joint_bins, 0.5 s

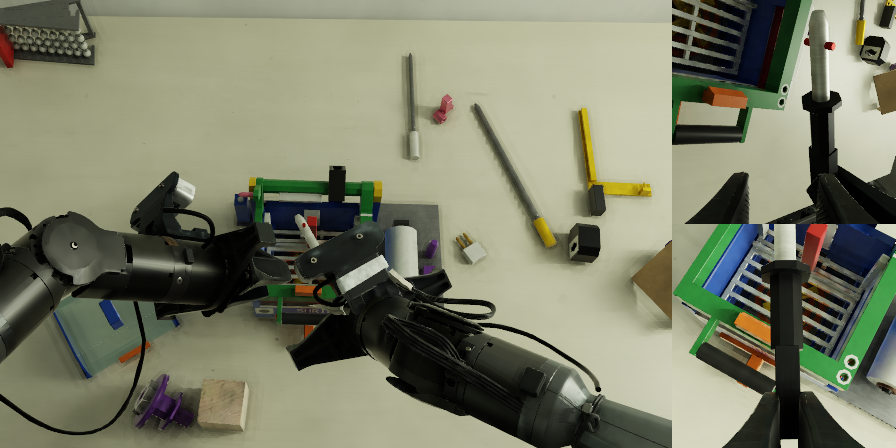R joints 61 83 -56 -22 44 43, 224 -36 172, 45 23 -86, 48 -87 2, 10. L joints -27 80 -48 -55 44 -7, 241 49 195, 19 -70 -69, 22 -65 73, 31. Camera 3 2 849, 42 -3 -91, 0 -100 4

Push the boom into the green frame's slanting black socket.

130 128 128 127 129 130 0 129 142 122 116 133 124 78
